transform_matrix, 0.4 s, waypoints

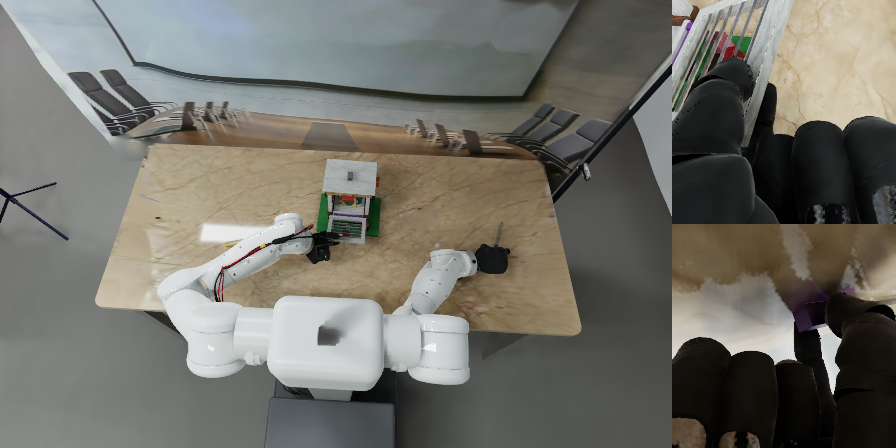R 429 -546 12, 78 -37 -51, 37 92 -11, 16, tips 11 -132 185, 13 -158 185, -3 -130 114, 11 -124 105, 25 -126 96. L 409 2 134, 64 -74 -21, -30 1 -95, 8, tips -6 147 196, -9 153 182, -25 138 99, -4 131 97, 12 130 94. Camera -166 -34 1308, 47 3 -88, 5 -100 -1
right matrix: -0.509 0.370 0.777 0.429 0.104 0.923 -0.370 -0.546 -0.854 -0.107 -0.508 0.012; gripper: 0.016; thumb: 0.011 -0.132 0.185; index: 0.013 -0.158 0.185; middle: -0.003 -0.130 0.114; ring: 0.011 -0.124 0.105; little: 0.025 -0.126 0.096
left matrix: -0.708 -0.302 0.638 0.409 -0.671 0.009 -0.741 0.002 0.218 -0.953 -0.209 0.134; gripper: 0.008; thumb: -0.006 0.147 0.196; index: -0.009 0.153 0.182; middle: -0.025 0.138 0.099; ring: -0.004 0.131 0.097; little: 0.012 0.130 0.094

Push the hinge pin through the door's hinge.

right matrix: -0.521 0.370 0.769 0.431 0.110 0.923 -0.370 -0.547 -0.846 -0.108 -0.522 0.013; gripper: 0.000; thumb: 0.013 -0.134 0.184; index: 0.014 -0.156 0.184; little: 0.025 -0.127 0.096
left matrix: -0.709 -0.302 0.638 0.409 -0.672 0.011 -0.741 0.002 0.216 -0.953 -0.211 0.134; gripper: 0.000; thumb: -0.006 0.148 0.196; index: -0.009 0.153 0.183
